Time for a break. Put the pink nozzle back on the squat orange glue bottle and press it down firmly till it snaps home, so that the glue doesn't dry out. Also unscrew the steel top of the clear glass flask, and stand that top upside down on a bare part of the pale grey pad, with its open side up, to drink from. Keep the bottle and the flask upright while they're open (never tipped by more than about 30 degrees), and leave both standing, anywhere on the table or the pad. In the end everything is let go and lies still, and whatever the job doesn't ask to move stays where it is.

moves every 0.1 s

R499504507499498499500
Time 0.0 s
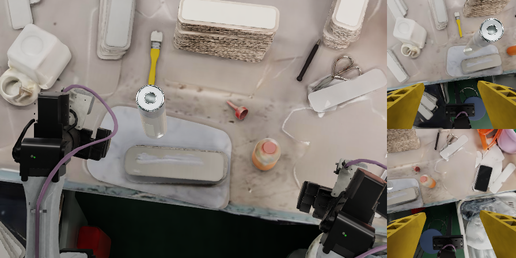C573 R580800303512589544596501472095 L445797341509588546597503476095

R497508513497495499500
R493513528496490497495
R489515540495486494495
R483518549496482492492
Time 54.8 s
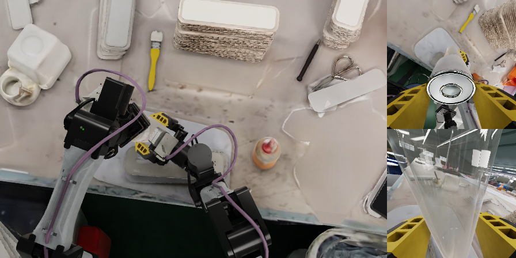C573 R475846358419503559555470578065 L467803343513595528578472556066

R499502500
hold
hold
hold
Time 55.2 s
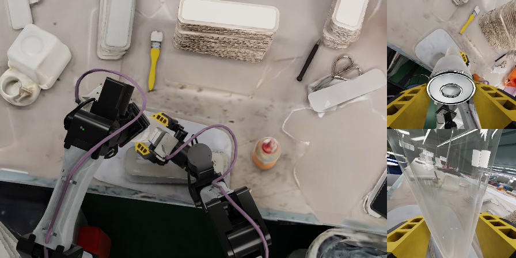C573 R475846358419503559555470578065 L467803343512595529578473556066

hold
R499502500
R499503499 L501502500
R500503499 L501502500
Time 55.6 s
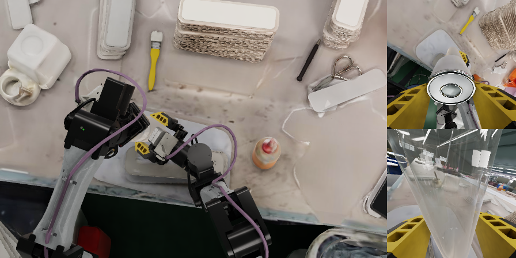C573 R474846358419503559555469578065 L467803343512595529579473556066

R500503499 L501502500
R500503499
R500503499 L501502500
R500503499
R500503499
R500503499
R500503499
R500503499 L499500499
R500502499 L498498497
R500502499 L497493493
R500502500 L496488490
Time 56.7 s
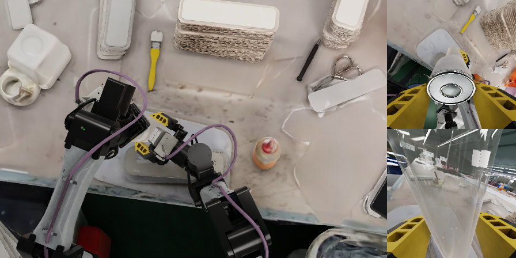C573 R474846358419503558555470578065 L467802342511595528579474556066

R502501504496500502490 L494484486
R503500508493500503490 L493482482502500499490
R506501513488500505490 L493486482
R509504516484501507490 L493488483
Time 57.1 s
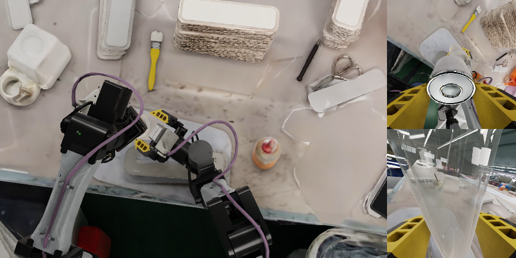C573 R474844359418502557555472579065 L466800339511596528579475556066

R510508516480501507490 L495490488
R509513515477501507490 L497493492
R506519512477500506490 L498495495
R505524510477500506490 L498496495
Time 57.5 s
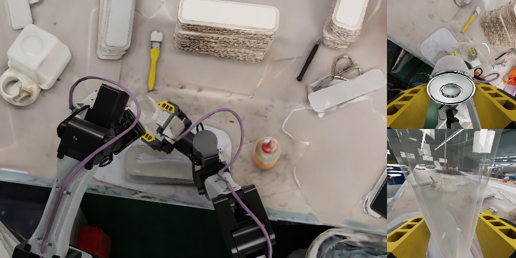C573 R477843364418504558557488581065 L465798337511595528579474556066

R503527507480500504490 L498496495
R503529505483500503490 L498496496
R502524503487500501530 L498496496
R502517502490501501530 L498496496
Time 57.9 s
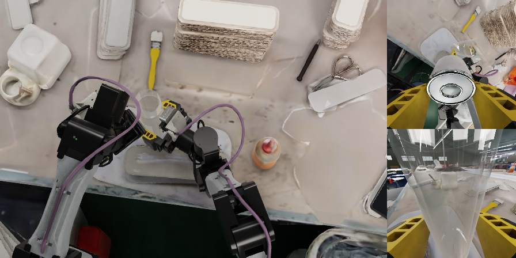C573 R478847365418508557557499582068 L465798337511595528579474556066

R502512502493501500526 L498496495
R503520499490501499500 L498496496
R503525498489501498500 L498496496
R503526498488501498500 L499497496
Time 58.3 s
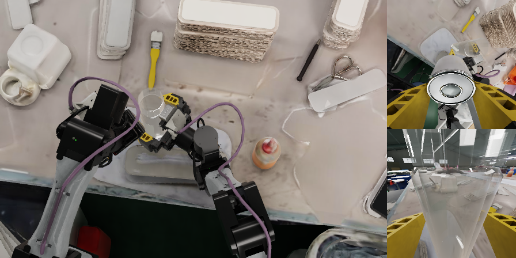C573 R477844366418504557556497582094 L465798337511595529579474556066

R504526498488501498500 L499497496
R505525497488501498500 L501499499502502499490
R506524496489501498500 L502500502504504498490
R514516489490501498500 L507498508511511497490
R523509483492502498500 L512494513517517495490
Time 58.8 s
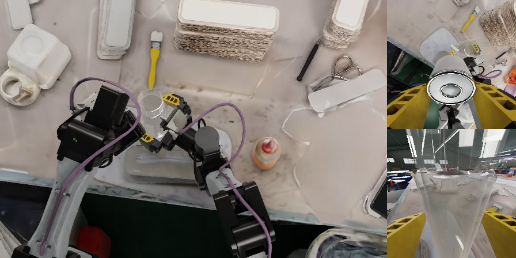C573 R478843365417503556556497583094 L465799337512595529580473554066

R534504476487501500500 L517488520525523493490
R540497475485501502500 L519483526531527491490
R538481482475499509500 L522480531534530491490
R533471490466498515500 L523478534536531491490
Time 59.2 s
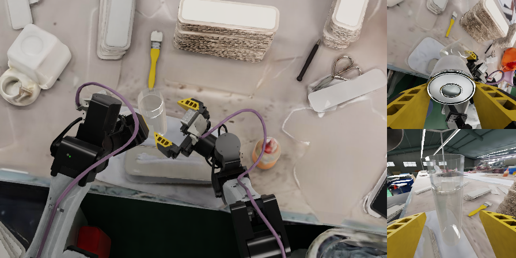C573 R491833360418501557557504582094 L469799342526585546587459526066

R527463496453496521500 L527475535538533491490
R523463499443494525500 L528474534539534491490
R521464501436493528500 L529470533541534491490
R521468500431493529500 L529467532542535490490
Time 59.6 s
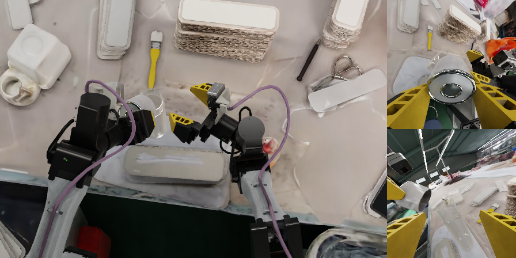C573 R499809362415497552546543578094 L475799350546568557586450490066

R520471500428493530500 L530470534541535490490
R520470500428493530500 L530475535540535490490
R520471502428493530500 L530475532540536491490
R521471504429493531500 L529475529541536491490
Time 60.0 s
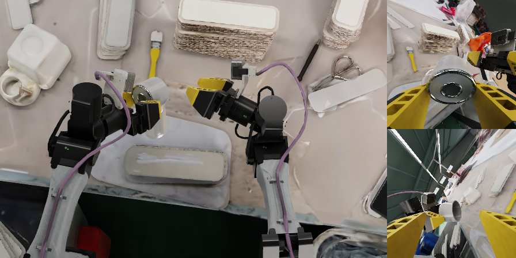C573 R505791363412497547525581552094 L480798359565550557576450458066

R517484504436495526500 L527470524543536490490
R513498506444496521500 L526467520544536490490
R506517506456497514500 L524462517545536490490
R503527507466498508500 L523459515547535490490
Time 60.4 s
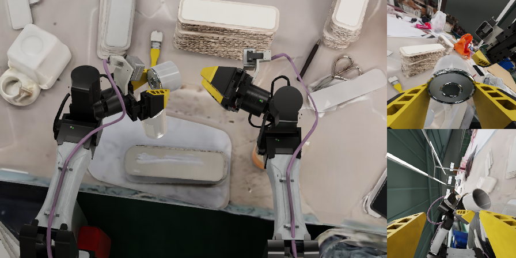C573 R509777362410495543503598519094 L487796368584527547554460426066

R501532508473499505500 L520459512545533491490
R502532509478500503500 L517458508543530492490
R502531510481501502500 L511464500536524494490
R502531510483501501500 L506471495528518495490
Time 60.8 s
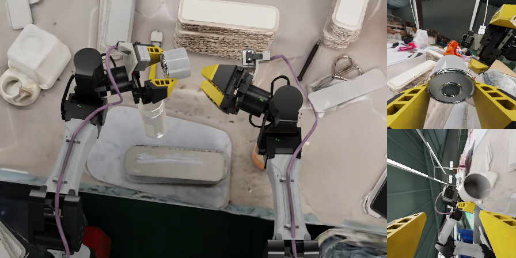C573 R509777362409496542500600510094 L494790374596507528528483406066

R502531510484502501500 L502478492521513497490
R502531511484502500500 L500482493516509498490
R503531511484502500500 L498485495512507499490
R503531511484502500500 L498489496510505499490
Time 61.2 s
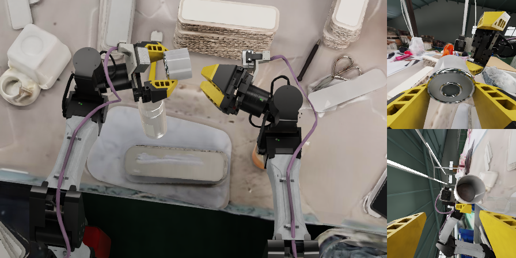C573 R509778362409496542500600509094 L495787373598502522522492403066

R501530510485502500500 L499490495508504499490
R499530509486502500500 L500491493507503500490
R499529509487502500500 L500492493506503500490
R499529509487502500500 L500492494505503500490
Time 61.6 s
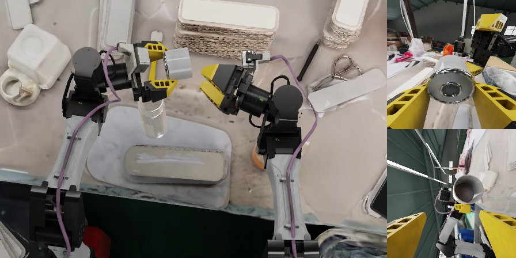C573 R509778362409496542500600508094 L495787373598502521521493403066

R500529510487502500500 L499492494506503500490
R501530510487502500500 L499492494506503500490
R501530510487502500500 L500492494506503500490
R501529510487502500500 L500492494506503500490
R501530510487502500500 L500492494506503500490
R501529510487502500500 L500492494506503500490
R500529510487502500500 L499492494506503500490
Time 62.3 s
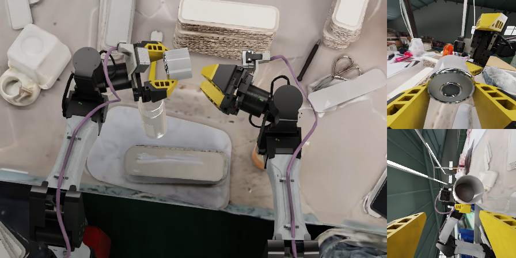C573 R509778362409496542500600508094 L495787373598502521521493402066

R500529509487502500500 L500492494506503500490
R500529510487502500500 L499492495505502499490
R501530510487502500500 L499492496504502499490
R501529510487502500500 L499492496504502499490
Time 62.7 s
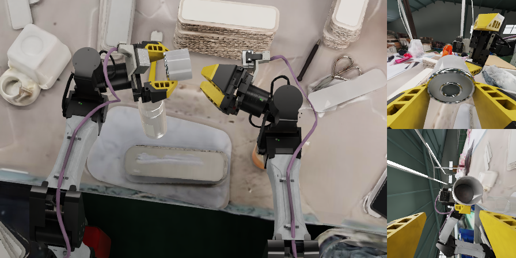C573 R509778362409496542500600508094 L495786372598501520520496402066

R501530510487502500500 L499493496503501500490
R501529510487502500500 L499494496503501500490
R501529510487502500500 L499494497
R500530510487502500500 L499494497503501500490
R500529509487502500500 L499494497503501500490
R500530510487502500500 L499494497
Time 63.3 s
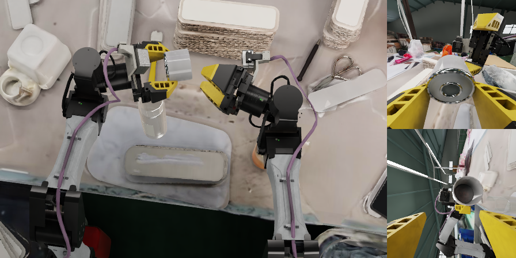C573 R509778362409496542500600508094 L495786372598501520520496402066

R501529510487502500500 L499493497
R501529510487502500500 L499493497
R501530510487502500500 L499493497
R501529510487502500500 L499493497
R501529510487502500500 L499493497
R500530510487502500500 L499494497
R500530510487502500500 L499495497
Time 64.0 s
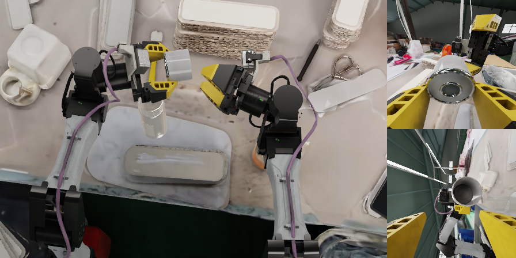C573 R509778362409496542500600508094 L495786372598501519519497402066

R501529510487502500500 L499496498
R501529510487502500500 L499496498
R501529510487502500500 L499496499
R500529509487502500500 L499496499
R500529510487502500500 L498494497
R501529509487502500500 L498492496501500499490
R501528509487502500500 L497485490502500498490
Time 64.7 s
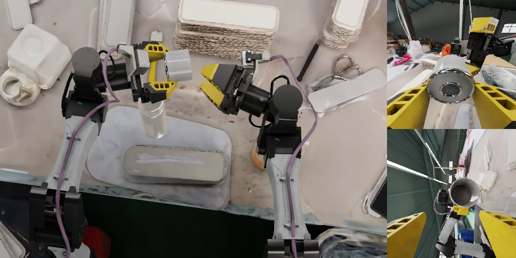C573 R509778362409496542500600508094 L495785371598501518518498402066

R501527509487502500500 L495478484502499497490
R501527508487502500500 L501478481502499496490
R501527509487502500500 L507482481501499496490
R501527508488502500500 L518493484498499498490
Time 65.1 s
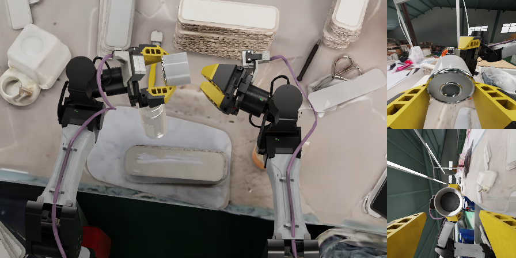C573 R509778362409496542500600507094 L495776365598497518518503402066

R501527508488502500500 L527503486496499499490
R501526508488502500500 L531509488495498499490
R500527508488502500500 L528512491495497500490
R500527508488502500500 L520511496495496500490
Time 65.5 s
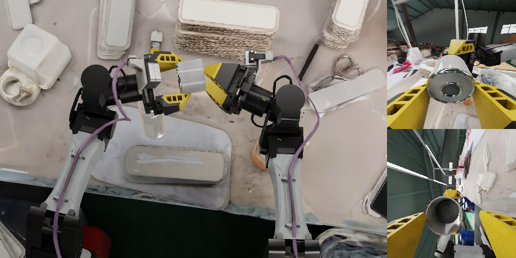C573 R511778363410496543500600507094 L502775361598496519519502402066

R496526507488501500500 L519511494495498500490
R493527505488500500500 L516511493496500501490
R491527504488499500500 L514511492496502501490
R490527503488498500500 L512511492496503501490
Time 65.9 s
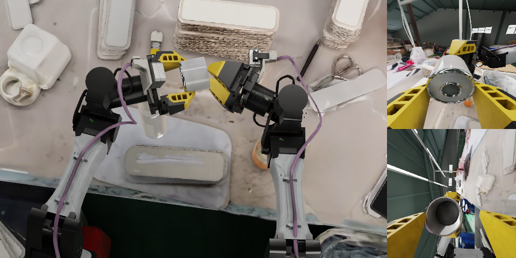C573 R512778364411496546500600507094 L504775362597496524524501403066

R490527502488498500500 L512511491497504501490
R490527502488498500500 L512511491497504501490
R489527502488498500500 L512511491497504501490
R489527502488497500460 L512511491497504501490
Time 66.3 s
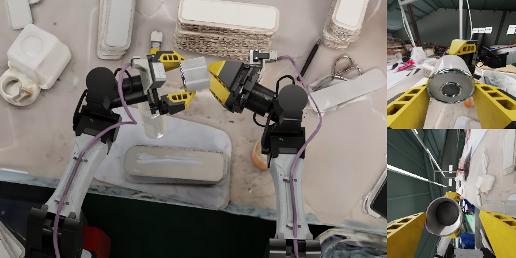C573 R512778364412496547500600508085 L504776362597497524524500403066

R489527502488497500460 L511511490497504501490
R489529501487497500460 L511506490499504500490
R489528500487497500460 L508503493500503500490
R488526500488497500460 L505505494
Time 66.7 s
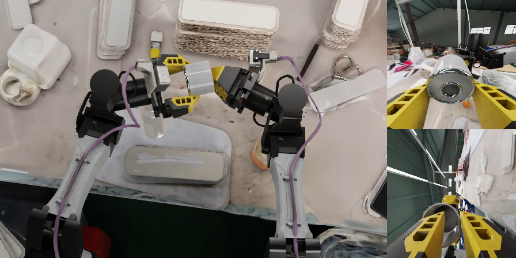C573 R512780365411497546499600504018 L506775360597496522522502402066

R489522499490497500474 L503509498497502501490
R489518499492497500491 L504513500495502501490
R489518499491497500493 L504514500495502501490
R489518499490498501494 L504514500495502502490
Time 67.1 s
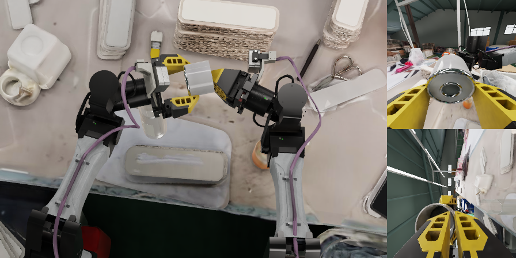C573 R512781365411498546500600506007 L506775360597495522522502402066

R489518500490498501494 L504514500495502502490
R490518500490498501494 L504514499495502502514
R489517499490497501494 L504514500496502502500
R489517499490497501494 L504514499496502501500
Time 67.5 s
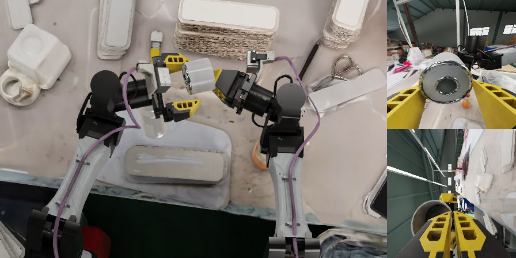C573 R511781364411498545500600505005 L507775359598496520520502402078

R492518501490498501500 L501512502496501501489
R495518502491499501500 L499512504496500501489
R495518502491500500500 L500512503496501501493
R496518504491501500496 L501512501496501501500
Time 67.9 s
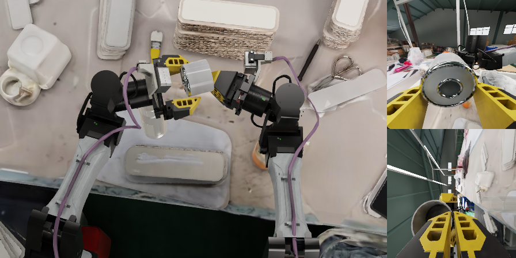C573 R510781363410498543500600505005 L507775359598496521521502402069

R496518504491501500496 L501512501496501501500
R496518504491501500496 L501512501496501501500
R496518504491501500496 L501512501496501501527
R496518504491501500496 L500512501496501501527
R499517504491501500496 L491511502497501501515
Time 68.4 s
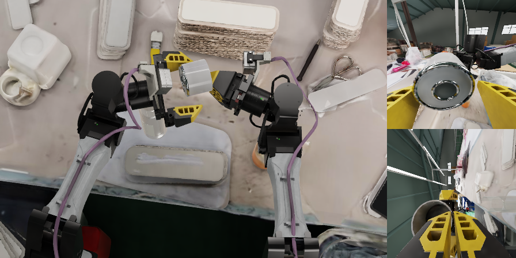C573 R510782363410499543500600503005 L507776358598497519519501402094

R504515504492501500496 L481508503
R512512506496501499496 L468505501498499500500
R518508508499501499496 L456502501499497500500
R501506509505501494496 L445498500499493499500
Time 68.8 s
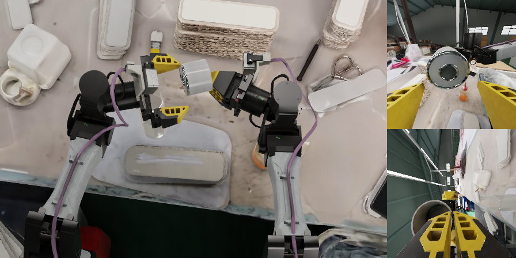C573 R511784365410501544500600499005 L498780359598498520520498402094

R485504509511502490496 L440493499499490499500
R461500503520503484496 L434491502500485500500
R442500497525503479496 L430491506500482501500
R435502491528502474496 L428491509500479501500
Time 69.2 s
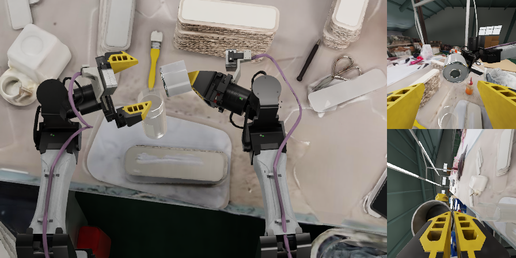C573 R497787365411507545515598514005 L476776360593498536536500407094

R439500488531503471496 L427493511499478501500
R448499483534502468496 L427494513498478501500
R453499479535502466496 L426493513498478501500
R457497471536499464496 L426496517498478500500
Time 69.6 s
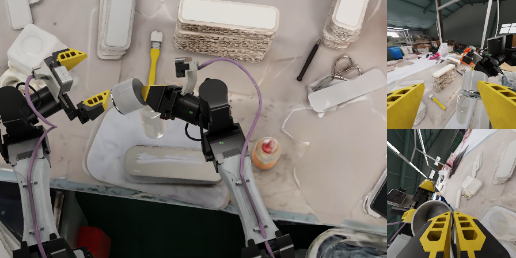C573 R475793360414521546542581541005 L452774364582499557557499418094

R460492465538497463496 L426499520497479500500
R465491461539493462496 L440502518497483500500
R469493459538491461496 L453504516496486499500
R473512465533488460496 L473503509497491499500
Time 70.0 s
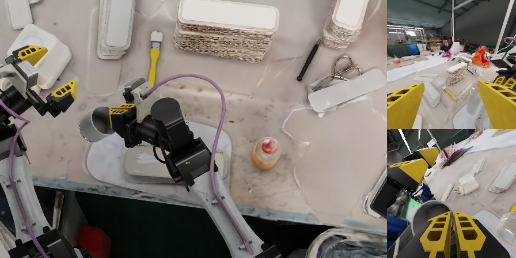C573 R459795347420537547559543568005 L436774368572500569569498428094

R476531471527486459496 L484500506499494500500
R482546481519486461496 L488499506500495500500
R484558490513486463496 L489499506500496500500
R488576499503486467496 L489499506500496500500
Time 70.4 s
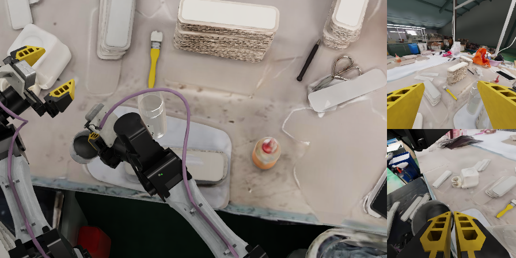C573 R450807340429555544556507583005 L435774368572501570570497428094

R490586502496486470496 L489499506500495500500
R493588500492486474496 L489499506500495500500
R494585496490485478496 L489499506500495500500
R496577490490486483496 L489499506500496500500
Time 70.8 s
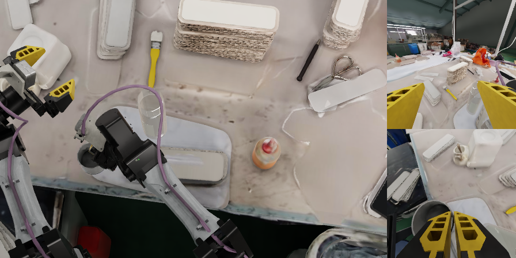C573 R448835342442576530546499589004 L435774368572501570570497428094

R497570489491488487496 L489499506500496500500
R498554489494491493496 L490499506500496500500
R498543491496494497496 L491500505500496500500
R498529492497496500496 L492499505500497500500
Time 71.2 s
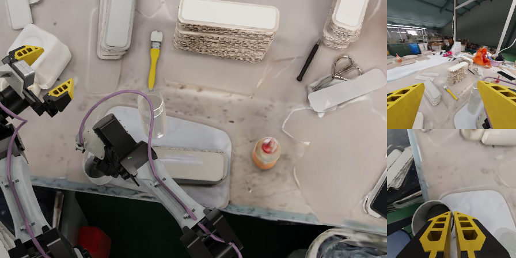C573 R448852340449583522540500592004 L434774368571501570570497429094

R497520495498497501496 L492499505500497500500
R496513496498497502496 L492499505500497500500
R496510496498497501496 L492500505500497500500
R497510495497498501496 L492500505500497500500
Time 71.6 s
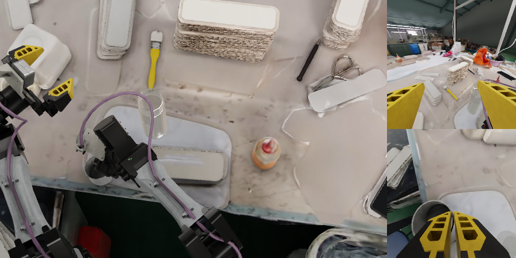C573 R448854340448582523539499592004 L434774368571501570570497429094

R498510494496498501496 L492500504500497500500
R500504497497499501496 L495498503
R502498499498500502496 L498497501501498500500
R502498499 L498497501
R502498499 L497497501
R502498498 L497497501
R502498498497500501496 L497497501
R502498498497500501496 L497497501
R502499499497500501496 L497497501
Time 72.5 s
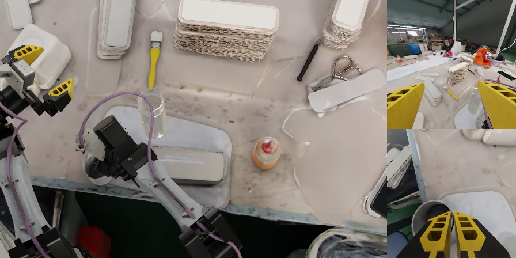C573 R448854340448582523539499592004 L434774368571500570570498429094

R502498498497500501496 L497498501
R502498498 L498498500
R502498498497500501496 L498499500
R502498498497500501496
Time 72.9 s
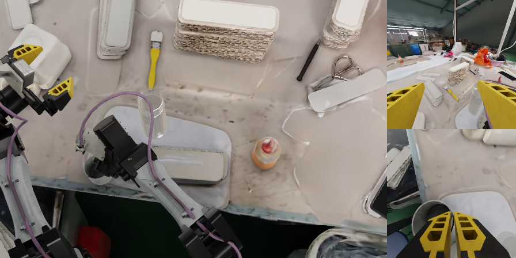C573 R448854340448582523539499592004 L434774369570500571571498430094

R502498498497500501496
R501498498
R500498499
R499497499
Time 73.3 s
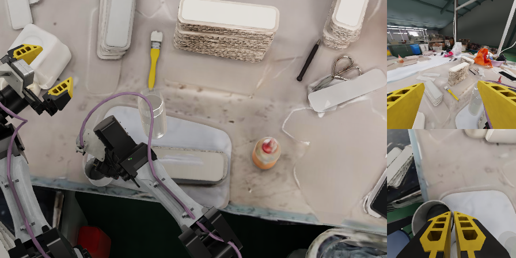C573 R448854339448582521538500592004 L434773369570500571571498430094

R500498500
hold
hold
hold
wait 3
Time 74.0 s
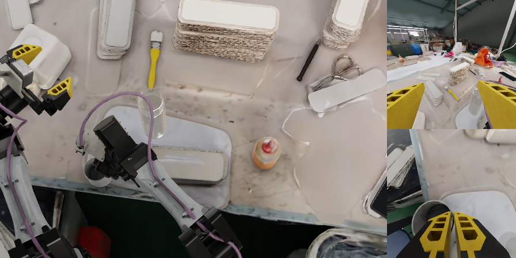C573 R447854339447582521538501593004 L434773369570500571571498430094

R500498501
R501498501
R501499501
R500498502
R502499504501503501496
R504501506502505501496
R507495511504509502496
R510488516507513503496
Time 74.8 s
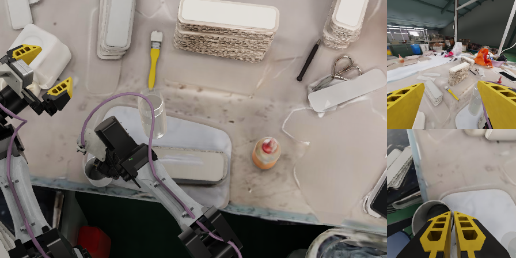C573 R448856339448582522541502591004 L434773369570500571571498430094

R514482522510517504496
R515475527512519506496
R514475528512519506496
R512480527511517506496
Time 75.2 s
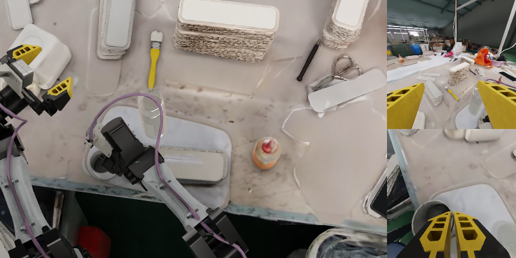C573 R452854345450579535554498584004 L434773369570500571571498430094

R508490520509513504496
R506498513507509503496
R504501509505506502496
R502503507504504501496
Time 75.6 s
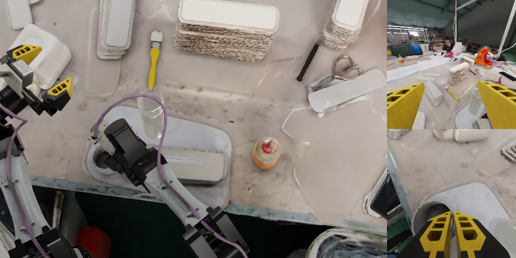C573 R454856347451578540560496580004 L434773369570500571571498430094

R502501506504503501496
R502502506504503500496
R503502504503503500496
R503501504503503500496
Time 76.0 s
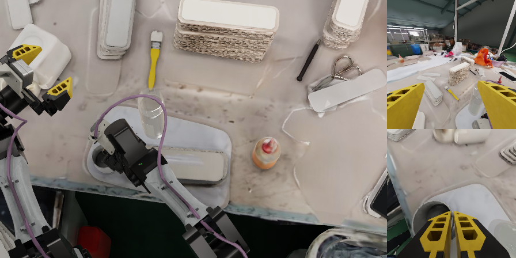C573 R453856347451577541560496580004 L434773369570500571571498430094

R503501503502503500496
R503501503502502500496
R503501503502502500496
R503501504502502499496
R503501504503503499519
